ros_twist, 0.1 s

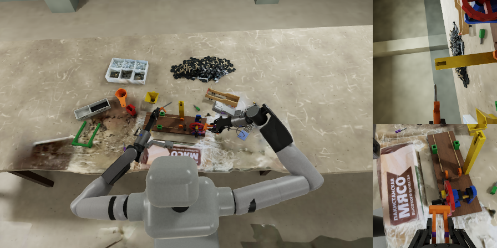R 387 -167 168, 20 65 -73, 93 -36 -7, 26. L 491 106 185, 91 -41 0, 4 9 -100, 12. Camera -122 -22 1145, 48 -1 -88, -5 -100 -1

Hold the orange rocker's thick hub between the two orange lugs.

right_twist: {linear: {x: 0.172, y: 0.178, z: -0.011}, angular: {x: -0.82, y: 0.16, z: 0.49}}
right_gripper: {position: 0.000}
left_twist: {linear: {x: -0.028, y: 0.080, z: -0.122}, angular: {x: -0.14, y: 0.25, z: -0.34}}
left_gripper: {position: 0.000}
